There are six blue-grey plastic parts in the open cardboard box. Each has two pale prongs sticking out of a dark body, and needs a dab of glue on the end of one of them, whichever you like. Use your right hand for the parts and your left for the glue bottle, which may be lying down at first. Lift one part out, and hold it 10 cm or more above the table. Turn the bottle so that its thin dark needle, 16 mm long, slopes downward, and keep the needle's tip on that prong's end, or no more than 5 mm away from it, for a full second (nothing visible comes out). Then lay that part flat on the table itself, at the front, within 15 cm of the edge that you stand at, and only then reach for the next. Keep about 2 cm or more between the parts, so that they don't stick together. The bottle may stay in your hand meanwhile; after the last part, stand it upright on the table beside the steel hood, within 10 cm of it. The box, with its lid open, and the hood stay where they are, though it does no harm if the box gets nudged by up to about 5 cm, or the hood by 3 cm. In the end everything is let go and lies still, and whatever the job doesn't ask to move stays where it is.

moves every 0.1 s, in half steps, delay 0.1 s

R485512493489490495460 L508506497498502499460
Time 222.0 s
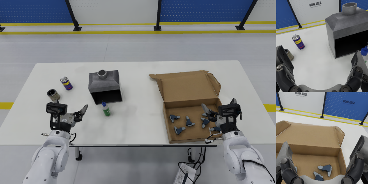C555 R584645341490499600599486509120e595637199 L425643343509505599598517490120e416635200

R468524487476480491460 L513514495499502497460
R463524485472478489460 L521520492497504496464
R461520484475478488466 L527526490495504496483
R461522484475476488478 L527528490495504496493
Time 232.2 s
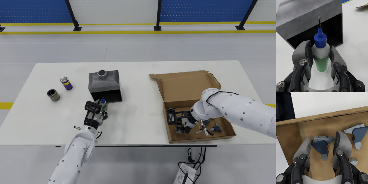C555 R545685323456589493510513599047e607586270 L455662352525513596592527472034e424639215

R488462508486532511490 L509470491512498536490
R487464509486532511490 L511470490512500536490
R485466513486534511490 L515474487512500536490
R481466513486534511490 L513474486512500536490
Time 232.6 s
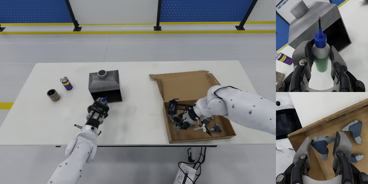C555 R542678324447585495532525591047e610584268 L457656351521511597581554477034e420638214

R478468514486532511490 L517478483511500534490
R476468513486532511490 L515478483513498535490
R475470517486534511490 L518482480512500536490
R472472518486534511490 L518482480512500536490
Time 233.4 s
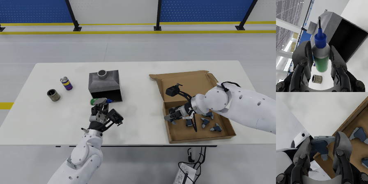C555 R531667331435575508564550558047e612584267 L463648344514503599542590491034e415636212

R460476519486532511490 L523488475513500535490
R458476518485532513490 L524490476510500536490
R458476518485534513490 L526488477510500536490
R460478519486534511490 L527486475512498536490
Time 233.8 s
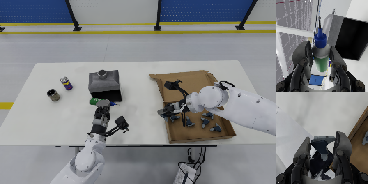C555 R524663335432571517572561534047e611586268 L466646340513498599517599500034e413635212

R458478518486532511490e492524498 L530488474512498536490
R458476518485532513490e491526500 L534488474513500535490
R456474519484532515490 L538488476513500535490e477488525
R458474520486532511490 L541488477510500536490e475486535
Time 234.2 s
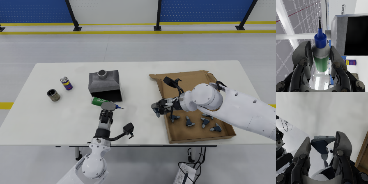C555 R516658339431568526572569509047e609590268 L472644336512493599490599509034e412634213

R456474519486532511490 L554484479512502536490
R456474519485532513490 L561484478513500535490
R471484511492518507490 L571486480512500536490e480470601
R488492501 L574488484513502535490
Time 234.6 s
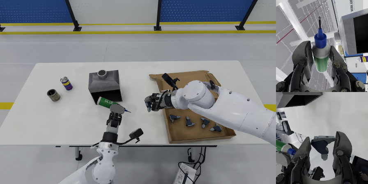C555 R508654343433566534566574486047e606593269 L481642332512488599464592515034e408631223

L552492487510504522490
L538506500504502511490e513492543
L533510509501502507490e520496542
L536508512502502505490
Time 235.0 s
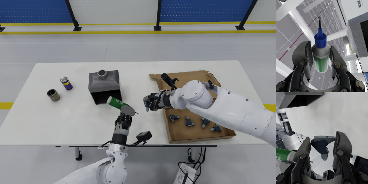C555 R507654343433566535565574485047e605593269 L490642331515486598452585520034e409628235

L526508510
L521508507501500503490e515492534
L515506505e508486539
L518504504503502504490
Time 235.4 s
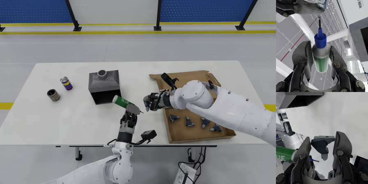C555 R507653343433566535565574485047e606593269 L495644333515485598450584520034e413628241

L518506504
L516506503501500503490e512490530
L514504504e511484538
L513500501
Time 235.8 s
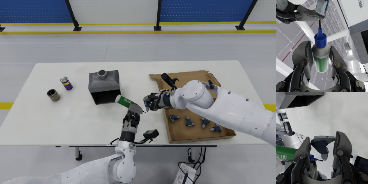C555 R507653343433566535565574485047e606593269 L497645334515485598449584521034e414626246

L507500499
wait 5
L501500503
L502500505
L502500505
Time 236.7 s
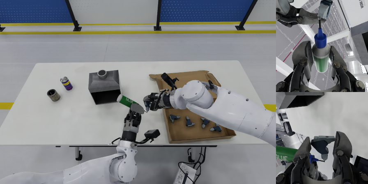C555 R507653343433566535565574485047e606593269 L498645334516485598449583521034e415625249

L502500505e502486523
Le501486522
L504496502
hold
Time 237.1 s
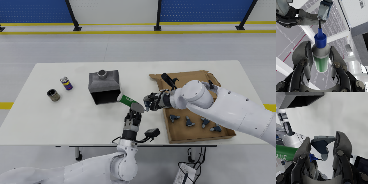C555 R507653343433566535565574485047e606593269 L499644335516485598449583521034e415622251

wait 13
R502514490507488494490 L475488493499514502490
R505526480511478490490 L449476487496528503490
R507524481507482490490 L449480492498522504490
R508524484507482490490 L453490491498524504490e434438496
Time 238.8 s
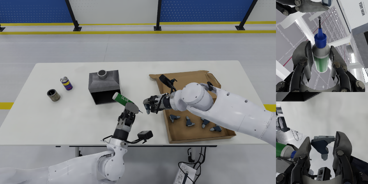C555 R508656340433567532569572495047e606592269 L493642334527486595451583526034e405616250

R506526483510476489490 L443500489496530503490e428426489
R506526483507480490490 L440504496497522505490
R504524482510480489490 L445504494497524505490
R503526479512476488490 L439504489496530503490
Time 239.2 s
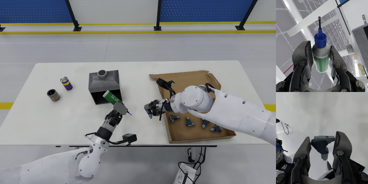C555 R509661337433570527574567510047e605591270 L483642332545488589455583533034e393604247

R502524481507480490490 L437506497498522504490
R503526479508478488490 L467506500498508504490
R506532478513470486490 L491504500
R505536471514466484490 L501502498
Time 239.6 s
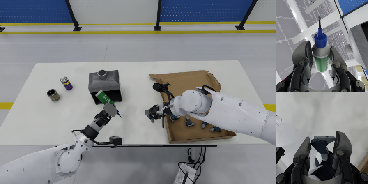C555 R510666333435573521576559528047e604590271 L474642330555490583459583537034e387598243

R508538473514468484490e492506503
R506536472514468484490e492506503 Le502490510
R505536471512470484490 Le501490512
R505536471512468484490
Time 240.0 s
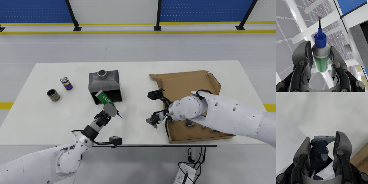C555 R512673328440579515573546551047e603590272 L474642330555491583458583537034e387597244

R504534473514466484490
R506534477514468484490
R506534477514468484490
R506532478514468484490
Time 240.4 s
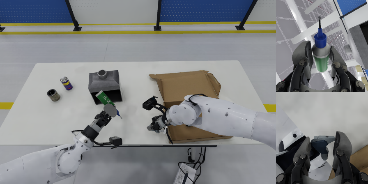C555 R513680323446584510562532571047e600589274 L474642330555491583459583537034e387597244

R505530480514468484490
R503530484514468484490
R505530485514468484490e481506507 Le501490512
R502518490507482490490e490508502 Le503490512
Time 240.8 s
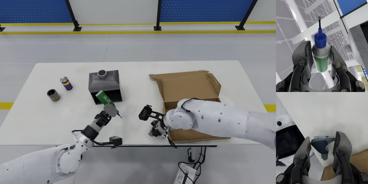C555 R514686320454589507546517587047e597589275 L474642330555491583459583537034e387596245

R502516492506486492490
R499514493509480491490
R501516489507480490490
R502510496505488494490
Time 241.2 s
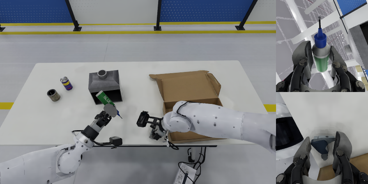C555 R514690318459591506535509593047e594589276 L475642330555491583459583537034e387595246

R502510496505490494490
R502512496506486492490
R501514494506484492490
R503514495508484493490 Le502490510
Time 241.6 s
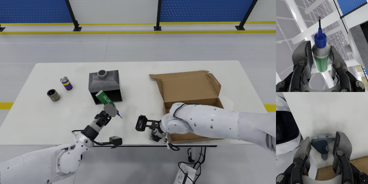C555 R515692317463593507527504596047e592589277 L474642330555491583459583537034e387595246

R502508496504490495490 Le503490512
R500502496
hold
hold
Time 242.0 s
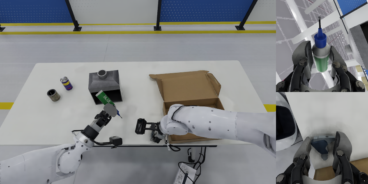C555 R515693317465594507522500598047e591589278 L475642330555491583459583537034e387594247

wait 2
R500500500500500500514
R500500500500500500509
R498500499500500500507
hold
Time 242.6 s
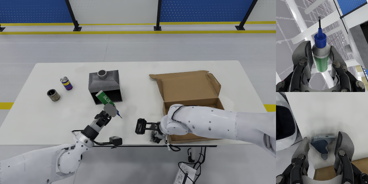C555 R515693316465594507522500598055e592588278 L474642330555491583459583537034e388594248

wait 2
R508480502499510502500
R515458505500518504500
R524436511501524507500
R524426511501528507500
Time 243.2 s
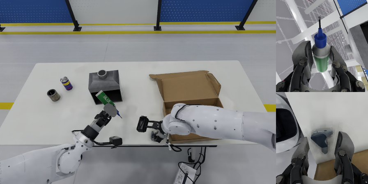C555 R517688317465593510530501595055e596586276 L474642330555491583459583537034e388594248

R530430512501532507500
R536434512501534507500
R550452516499534506500
R557464520499534506500e553502463
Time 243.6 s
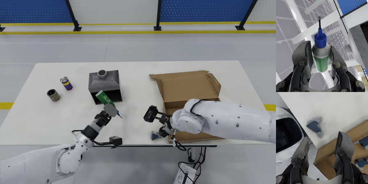C555 R525676319464592518552503585055e606581271 L474642330555491583459583537034e388594248

R565482521500534504500e549510461
R566492520500532504500
R545496512499520502500
R546498515499522502500
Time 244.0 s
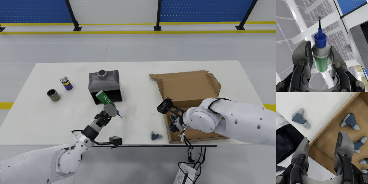C555 R537672323467591526569505572055e615582265 L474642330555491583459583537034e388594248

R557498520498528504500
R550498516499522502500
R549500518502522501500
R559500521501528503500
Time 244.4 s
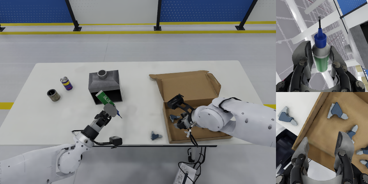C555 R547672326470591530580506560055e619582261 L474642330555491583459583537034e388594248

R551502515499522502500
R546514515498522499500e509516485
R549526518497524496500e505522489
R551528515497524496500
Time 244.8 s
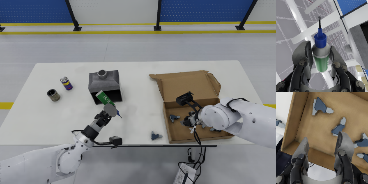C555 R557674328476591534589507546055e622583258 L474642330555491583459583537034e388594248

R534528512498516495500
R523530508498510495500
R515528505498508495500
R514526502498506495500
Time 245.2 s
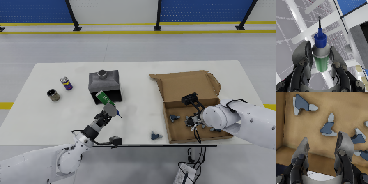C555 R563680330483592534593504536055e621586258 L474642330555491583459583537034e388594248

R510520502497504496500
R509516504499504497500
R509514504499504497500
R508516502499504497500
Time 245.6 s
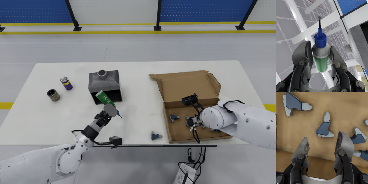C555 R565683331486593533594502533055e620587259 L474642330555491583459583537034e388594248

R508516502499504497500
R508514502499504497500
R505508503
hold
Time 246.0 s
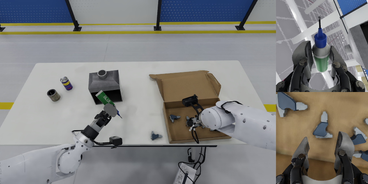C555 R566686331488594533595501531055e619588259 L474642330555491583459583537034e388594248

hold
hold
R500506500
R500512500
R500516500
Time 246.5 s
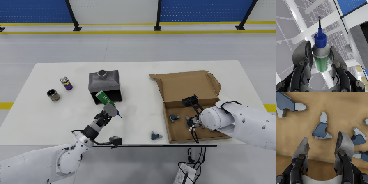C555 R566686331489594533595501530055e619589260 L474642330555491583459583537034e388594248

R500516500500502500500
R501512498
R501512498
R500514500
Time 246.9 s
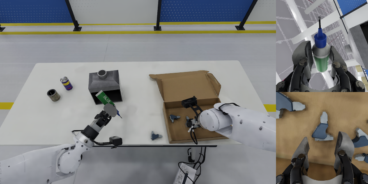C555 R566689331489594533596501530055e618590260 L474642330555491583459583537034e388594248

R500516500
R500516500
R500514500
R500508500
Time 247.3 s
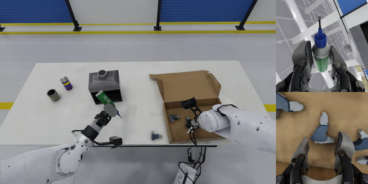C555 R566692331489594533596501529055e617591260 L474642330555491583459583537034e388594248

hold
hold
hold
hold
R500500500500500500460
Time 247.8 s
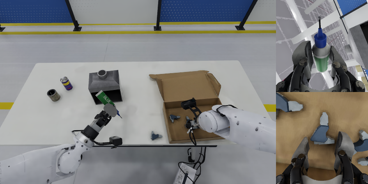C555 R566693331489594533596501529055e617592261 L474642330555491583459583537034e388594248

R500500500500500500460
R500500500500500500460
R500500500500500500460
R500500500500500500460
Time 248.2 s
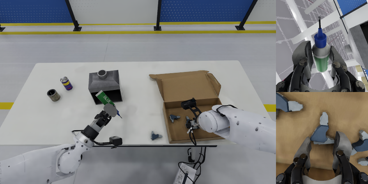C555 R566693331489594533596501529046e617591260 L474642330555491583459583537034e388594248

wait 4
R498476499503498508490
R496452500508496517490
R488432503510494520490
R475426502510490520490
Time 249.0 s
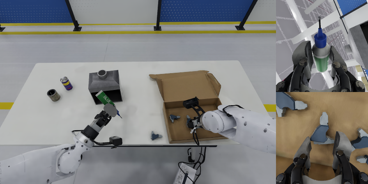C555 R566687331481592535595507532046e620590257 L474642330555491583459583537034e388594248

R479450501507492514490
R473456501506490511490
R459450498506486511490
R460448501505486509490
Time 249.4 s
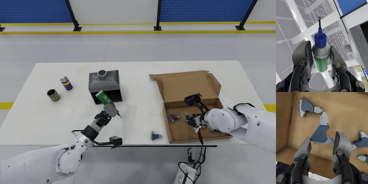C555 R560677330469588537591515539046e624587254 L474642330555491583459583537034e388594248

R453458498502484505490 L508498511500502500490e508492517
R443464495503480504490e490504511 L517498521500506500490e512492526
R435464496503478504490e486508516 L517498525501506503490
R434466496501480503490 L517500530501506503490
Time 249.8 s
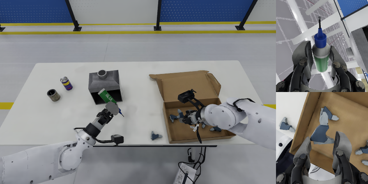C555 R550669330461586535584518551046e623585255 L477642332557491581460583538034e389593251

R432468495499478502490 L522500532499506502490
R432468495502478501490 L522496534499506502490
R436470499502480501490 L524490538502506501490
R435470496500478500490 L526488543502508501490
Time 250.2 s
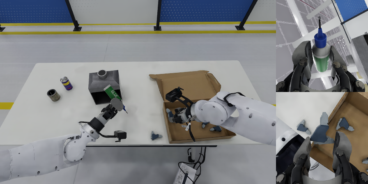C555 R537664328456585528576519563046e619585260 L482643338562493578461584539034e393594255

R435470498500478500490 L526490543502508501490
R436468499502480501490 L525490545502506501490
R435468498502480501490e465506528 L528490544500506500490
R437470497502480501490e463508527 L527488541500508500490
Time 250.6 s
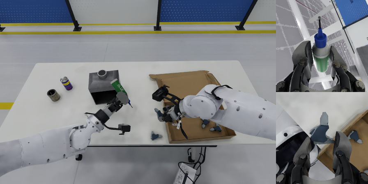C555 R523658327452585521565519574046e613585266 L488642345566493575463584540034e398594260

R462482500502488501490 L535494529502506501490
R490494502 L540500519
R503498504 L540504510500502500490
L528506502
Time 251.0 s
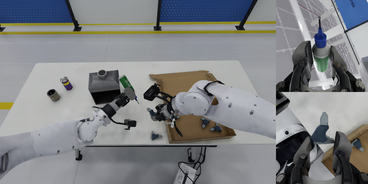C555 R517656326450585518559519579046e609586269 L496642349570494572464583542034e403595265

L521506499
L518506495
L515504496
L511504496
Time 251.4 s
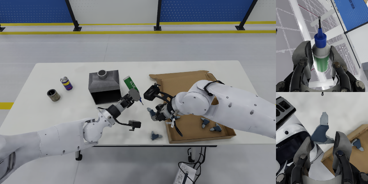C555 R517656326450585518559518579046e609585269 L500644348570494571464583542034e406597266

L511502496e504514495
L513504495e504516495
L513502495
L508500497
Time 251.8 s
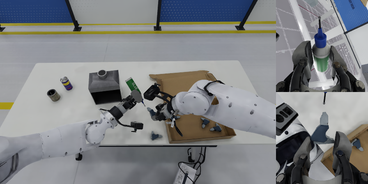C555 R517655327450585518559518579046e609585269 L502645347570494572464583542034e406599266

L502496501
L501496503
L501496503
L501496503
L499496502
hold
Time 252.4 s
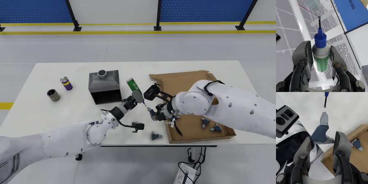C555 R517655327450585518559518579046e609585269 L503645347570494572464583542034e407599266

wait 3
L502504496
L503506495
L503506493
L505502494
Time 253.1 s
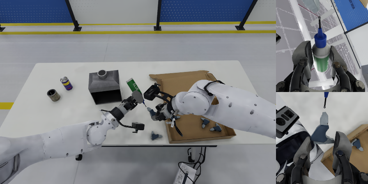C555 R517655327450585518559518579046e609585269 L503645346569494572464583542034e407600265

L506502496
L504502497
hold
hold
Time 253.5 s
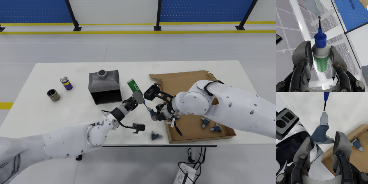C555 R517655327450585518559518579046e609585269 L504645346569494572464583542034e407600265

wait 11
R495512496499496497490 L475488511503492499490
R489526490501490494490 L450476523503484499490
R488526488500490496490 L450476523503486499490
R489530486500490496490 L453478496504486497490
R487532490503490495490 L448484469504484497490
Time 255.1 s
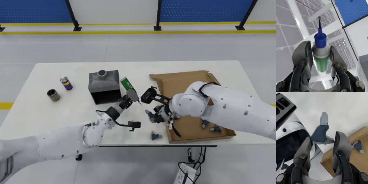C555 R515659326452586516555516582046e607586270 L496643348563493577461583540034e403598263

R483536485503488495490 L444494454502486496490
R490524489500492496490 L469500468501492498490
R490528489500492496490 L467504467500492500490
R486534487503488495490 L455500459501488498490
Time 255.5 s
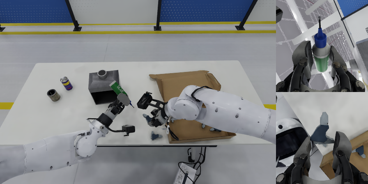C555 R513664324454588514550512586046e603588272 L487641342556490583458583538034e397597257

R480542482502484492490 L441506451501484498490
R488528488500490496490 L467504467498492499490
R488530488500490496490 L466504469498492499490
R486540487503488493490 L454498461503486499490
